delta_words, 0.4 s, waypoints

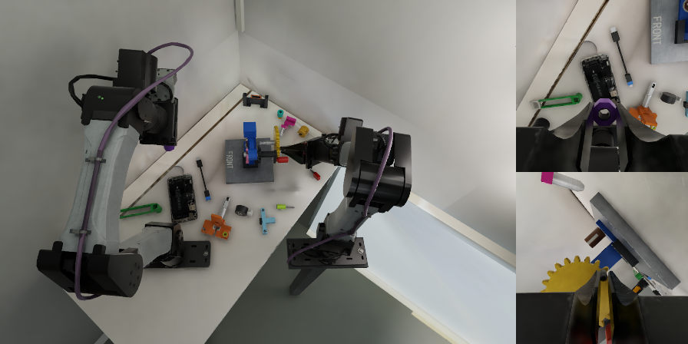R 91 773 485, -73 49 48, 4 73 -68, 8. L -202 596 398, 4 86 50, 100 0 -7, 23. Camera 837, 1 88 47, 100 -1 0

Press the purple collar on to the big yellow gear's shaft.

R left 6 down 1 away 2 tipleft 1 close 8 L right 0 tipaway 0 close 13
